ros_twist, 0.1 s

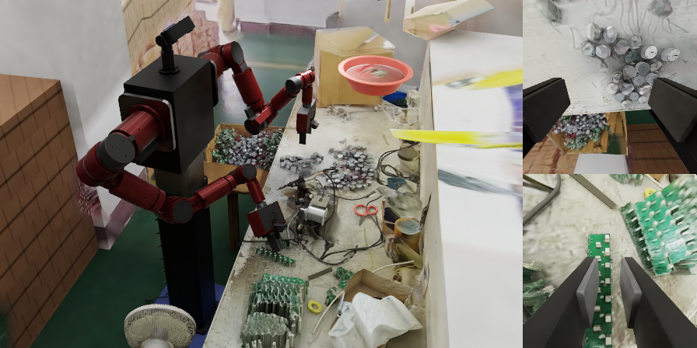R 463 -188 53, 53 -38 -76, -18 -92 34, 20. L 373 443 127, 0 3 -100, 2 -100 -3, 78. Camera 877 -1470 1276, -29 77 -56, 94 35 0

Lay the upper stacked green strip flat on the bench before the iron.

right_twist: {linear: {x: 0.004, y: -0.011, z: -0.018}, angular: {x: -0.06, y: 0.09, z: 0.08}}
right_gripper: {position: 0.017}
left_twist: {linear: {x: 0.000, y: 0.000, z: 0.000}, angular: {x: 0.00, y: 0.00, z: 0.00}}
left_gripper: {position: 0.078}
